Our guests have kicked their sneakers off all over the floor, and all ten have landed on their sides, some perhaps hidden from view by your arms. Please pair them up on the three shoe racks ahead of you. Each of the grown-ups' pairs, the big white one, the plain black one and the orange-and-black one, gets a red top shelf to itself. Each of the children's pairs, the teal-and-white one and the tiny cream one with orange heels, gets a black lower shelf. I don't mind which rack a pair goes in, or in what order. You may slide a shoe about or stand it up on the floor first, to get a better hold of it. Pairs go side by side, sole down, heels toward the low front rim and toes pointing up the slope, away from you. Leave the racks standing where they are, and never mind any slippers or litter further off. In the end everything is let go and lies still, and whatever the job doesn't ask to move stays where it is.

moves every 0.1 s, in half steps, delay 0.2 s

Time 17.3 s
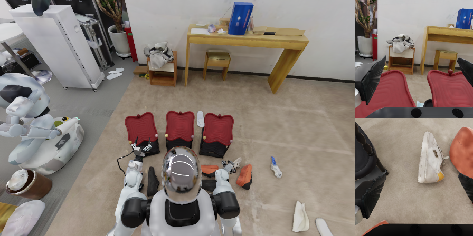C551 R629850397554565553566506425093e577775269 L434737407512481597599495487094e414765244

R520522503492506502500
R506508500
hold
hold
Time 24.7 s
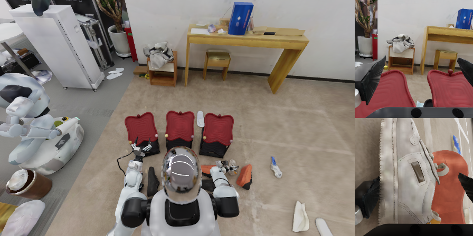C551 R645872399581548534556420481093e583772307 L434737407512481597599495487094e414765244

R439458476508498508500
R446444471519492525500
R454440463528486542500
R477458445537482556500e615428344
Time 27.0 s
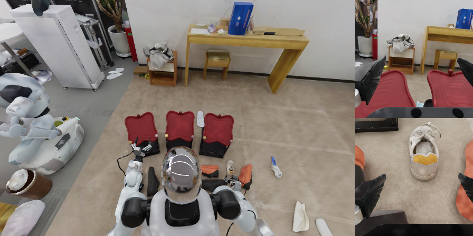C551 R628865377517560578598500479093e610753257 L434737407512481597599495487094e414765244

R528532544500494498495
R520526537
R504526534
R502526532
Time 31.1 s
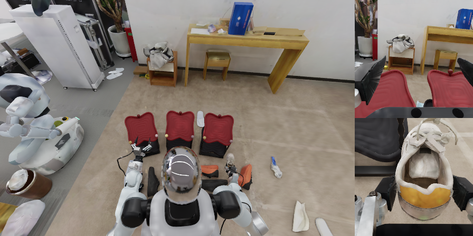C551 R624850401519538591598498480060e605760266 L434737407512481597599495487094e414765244

R390478558520494501490
R440486575514496499490e449538547
R469492586508498500490e456534560
R499494590
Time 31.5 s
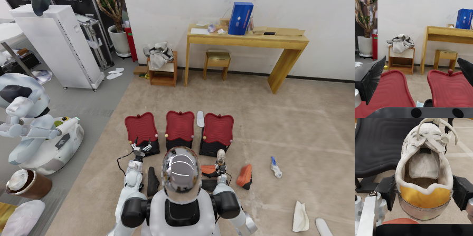C551 R602845409516522596599499483060e595768269 L434737407512481597599495487094e414765244

R509494593
R513496593504500498490
R511498593
R505500586
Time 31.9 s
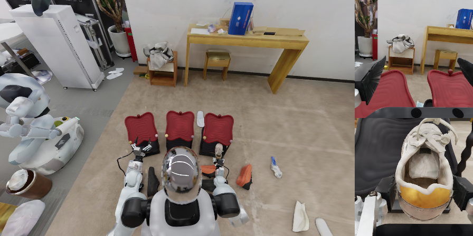C551 R601845426516520597599500483060e589772282 L434737407512481597599495487094e414765244

R505500580
R504504564
R503508550
R500512536
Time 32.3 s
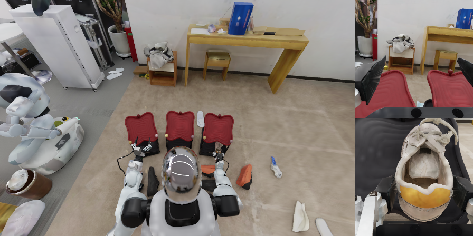C551 R604846441516519597599499484060e586773298 L434737407512481597599495487094e414765244

R498512528
R497510520
R495508516
R493504510500498502517
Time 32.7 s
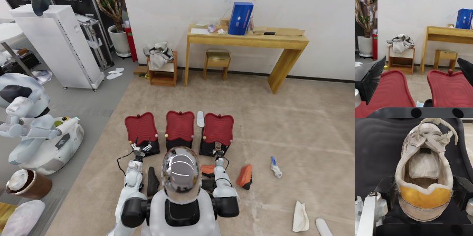C551 R605848448517519597599499483060e583772308 L434737407512481597599495487094e414765244

R494500504500498502517
R496500502500498500515
R498502500500500500507e490502501
R498504498e490504501
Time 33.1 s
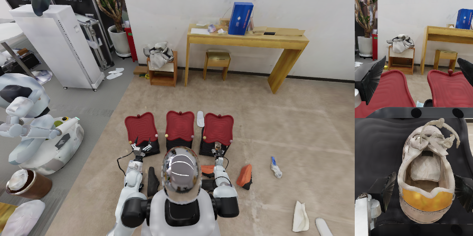C551 R604848449516519597599500484072e582772311 L434737407512481597599495487094e414765244

R496504498
R494506498
R496504500
hold
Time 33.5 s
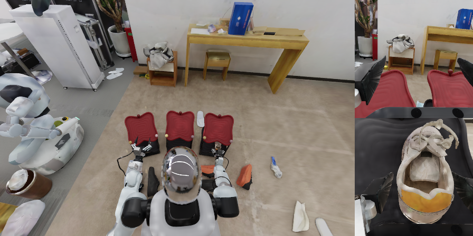C551 R605848449516518597599500484076e581772311 L434737407512481597599495487094e414765244

hold
hold
hold
hold
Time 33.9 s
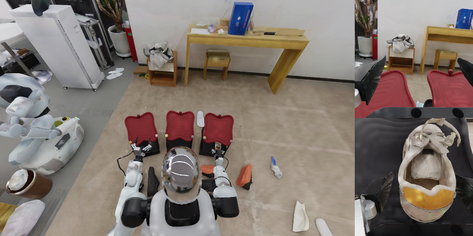C551 R604849449516519597599500484076e581772310 L434737407512481597599495487094e414765244

hold
R499498488
R497496478
R495494452
R494492434
R491492417
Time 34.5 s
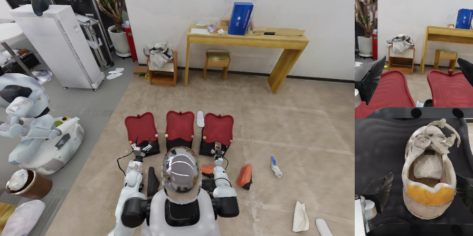C551 R603847447516518597599500484076e581773306 L434737407512481597599495487094e414765244

R489492413
R486492399496502502517
R485492385494504506518
R481494371487516515514
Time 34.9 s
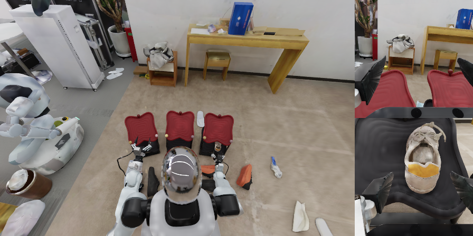C551 R601845432517519597599500483078e585774288 L434737407512481597599495487094e414765244

R484498361481526525505e482478359
R474498362474536539500e462478366
R478504362467548548500
R477496372465552552500
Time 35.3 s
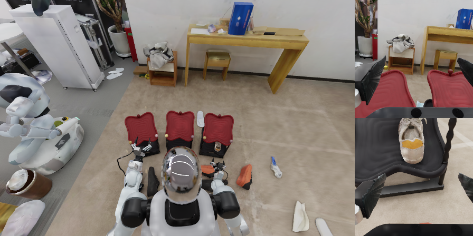C551 R599846407527533590594510468093e584771264 L434737407512481597599495487094e414765244

R477496378465552552500e460482436
R483494383465554552500e470486456
R481496385463552550500
R482494393465550548500
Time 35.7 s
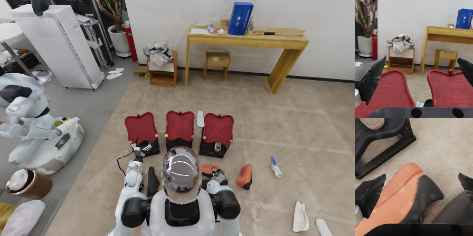C551 R596849380538568563567527431093e574768247 L434737407512481597599495487094e414765244

R486496397469550546500e476502495
R494494428478538533500e512498501
R503492454485522519500
R503496478493510510500
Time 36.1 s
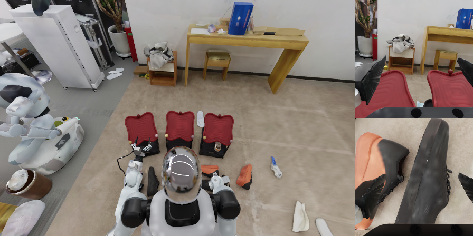C551 R591850357527592530528523407093e567768244 L434737407512481597599495487094e414765244

R502496496e514498501
Re516498501
hold
hold
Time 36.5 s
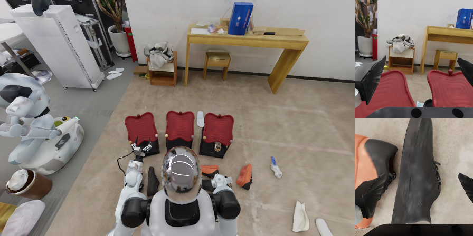C551 R592850353523594524520520404093e569768245 L434737407512481597599495487094e414765244

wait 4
R504516504
R506532508
R509552511498502500500e547502525
R513560515e558500531
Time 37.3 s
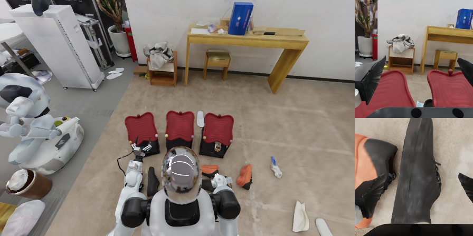C551 R592851353522594524520520404093e571767245 L434737407512481597599495487094e414765244

R517554513
R511544511
R509540511e529502524
R511538513e535500524
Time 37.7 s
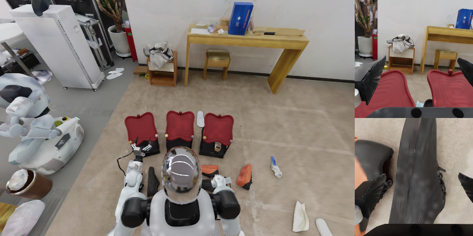C551 R594862356523595524520519404093e578768250 L434737407512481597599495487094e414765244

R513538511
R509538511
R509538511
R511538511e517504525
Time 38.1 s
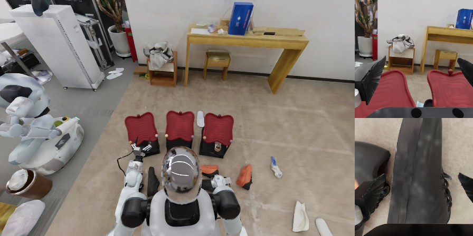C551 R596869358523595524520519404093e582768254 L434737407512481597599495487094e414765244

R511538511e518504527
R513538511
R508532508
R506524506
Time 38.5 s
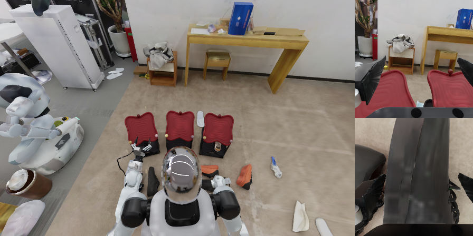C551 R598877359523595524520519404093e584769258 L434737407512481597599495487094e414765244

R502512504500500502460
R500504504500500502460
R500500504500500500460e514496505
R502500502500500500460e516496505
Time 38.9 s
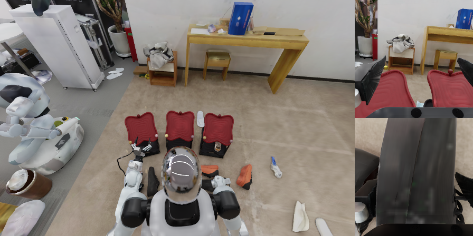C551 R598880360522595523520519404081e584770260 L434737407512481597599495487094e414765244

R502474502500500500460
R502450502500500500460
R502434508
R502432508
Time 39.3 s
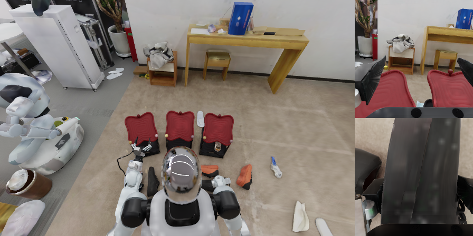C551 R598878359522595522519518403075e586769260 L434737407512481597599495487094e414765244

R502458506
R500482506
hold
hold
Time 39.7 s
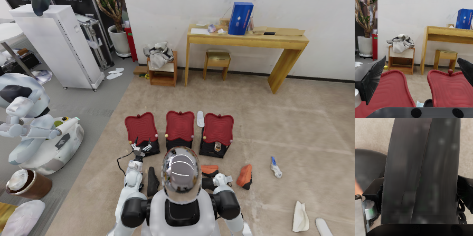C551 R599868360522595523519519404075e588767257 L434737407512481597599495487094e414765244

R500498504
R500498504
hold
hold
hold
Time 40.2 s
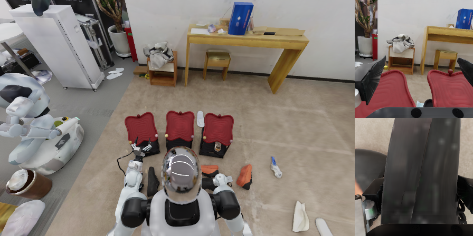C551 R599868360522595523519519404075e589767257 L434737407512481597599495487094e414765244

R515498489492494496490
R532498474486488491490
R569496450471476482490
R597496423459466476490
R619496415454460471490
R623494409450458471490
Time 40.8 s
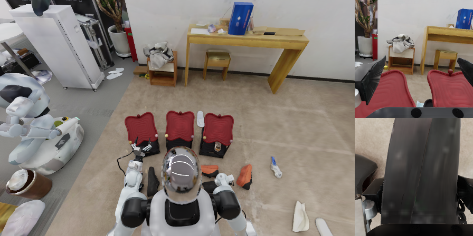C551 R607868352527596512532503405075e595764259 L434737407512481597599495487094e414765244

R626496403448458471490
R626494407448458471490
R624494405448460469490
R624494405448460469490
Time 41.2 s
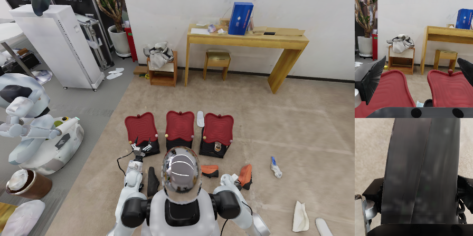C551 R630867334545589490555464425075e608757263 L434737407512481597599495487094e414765244

R620496405450460471490
R618496407450460471490e540468530
R593508423459470478490e528480534
R575518444469476482490
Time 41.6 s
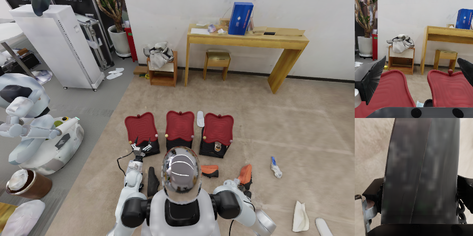C551 R653866316566572478561431461075e615752267 L434737407512481597599495487094e414765244

R542526472485486489490
R519532483492496496490
R504528494e496510528
R504518498e502504528
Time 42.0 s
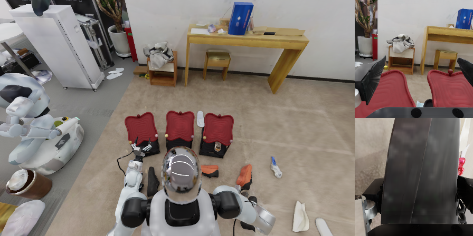C551 R665870307576561476558421483075e618751272 L434737407512481597599495487094e414765244

R510504501498498498519
R512496499500498498519
R512490497500500498517
R510488495498500498508e515484513
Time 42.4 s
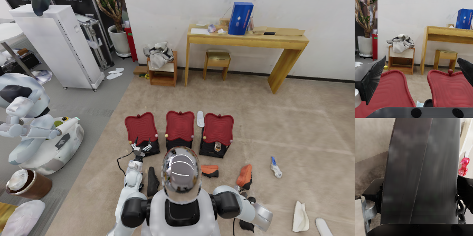C551 R664874307575561476559421483081e617752276 L434737407512481597599495487094e414765244

R508492494e513488513
R510494501
R506498498
R504498498
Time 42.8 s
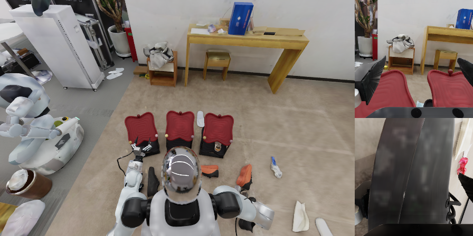C551 R665873307576561476558421483093e619750277 L434737407512481597599495487094e414765244

R504498498
R504498496
R504498496
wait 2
R494496498
R488492499
R468484506
R453476515
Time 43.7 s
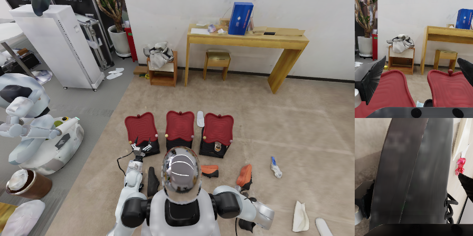C551 R666872306576560476558420484093e619750277 L434737407512481597599495487094e414765244

R443470521e511488511
R441468521e513486515
R445446523512496507500
R445426519521496511500
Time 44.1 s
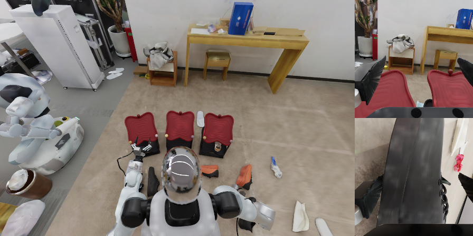C551 R657866308576559475557420484093e621747277 L434737407512481597599495487094e414765244

R451420485537492522500
R448428459552490533500
R457458413556486537500
R472484422535488526500
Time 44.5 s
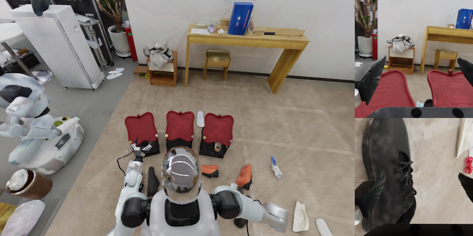C551 R646854311569572492566433467093e631732273 L434737407512481597599495487094e414765244

R472502390538488528500
R460514396562488538500
R461520347564486542500
R476520356542490530500
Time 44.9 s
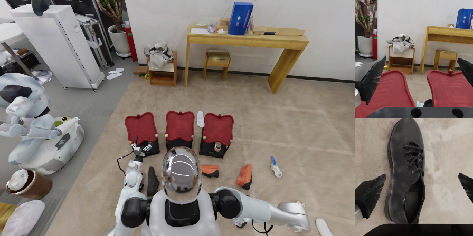C551 R638851301550582529581467452093e638709268 L434737407512481597599495487094e414765244

R498510388529498518500e411500311
R511502441516504505500e438498388
R518498473504506498500
R504498500
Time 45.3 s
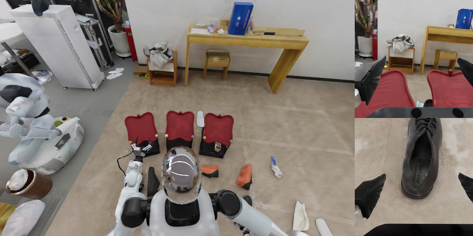C551 R632855281530577556589499454093e628707243 L434737407512481597599495487094e414765244

R500500504
R500500502
hold
hold
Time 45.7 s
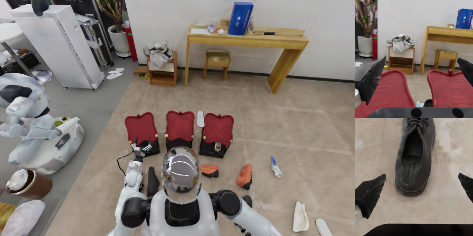C551 R633854279531576557588499453093e625708238 L434737407512481597599495487094e414765244

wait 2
R501510514500508500500
R502522526500514502500
R503536550502518502500e464538466
R509544559502520500500e451552455
R517538551504516498500
R518534539504508500500
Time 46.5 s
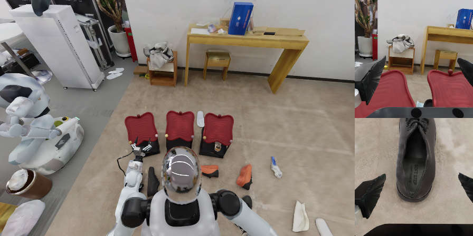C551 R634860285535577553583500445093e622712235 L434737407512481597599495487094e414765244

R518532527e473538486
R517532525e469538484
R519530521
R519530523
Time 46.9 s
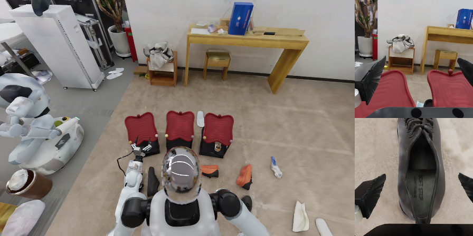C551 R636867292537577552581501441093e616721232 L434737407512481597599495487094e414765244

R519532525
R517534523e480538503
R511528517e478532499
R511520513
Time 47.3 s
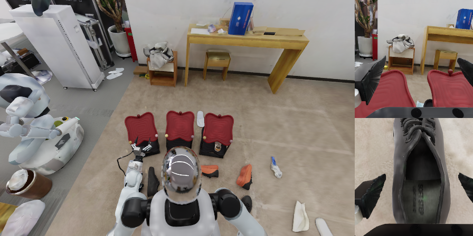C551 R640873296538577552580501441093e613727232 L434737407512481597599495487094e414765244

R506510508500500498460
R502502504500498498460
R498500500500500500460
R498500498500500500460
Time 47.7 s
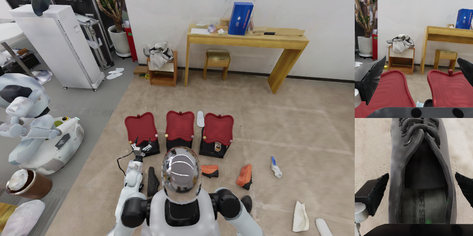C551 R642876299538576552580501440083e611731233 L434737407512481597599495487094e414765244

R498480498500500500460
R498458498498500500460
R502424502
R504400506e521410475
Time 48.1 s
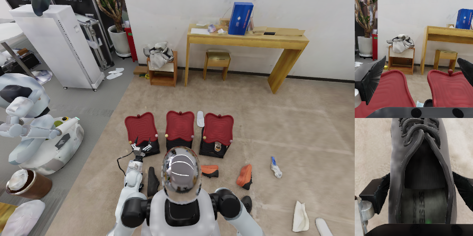C551 R641874298538577552580500440079e612729232 L434737407512481597599495487094e414765244

R502412504e513420475
R502432498
R500464498
R500486502
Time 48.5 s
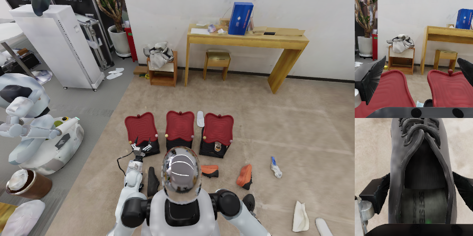C551 R641858298539577552580500440079e615716228 L434737407512481597599495487094e414765244

R502496502
R504496504
R504496504
R502496504
hold
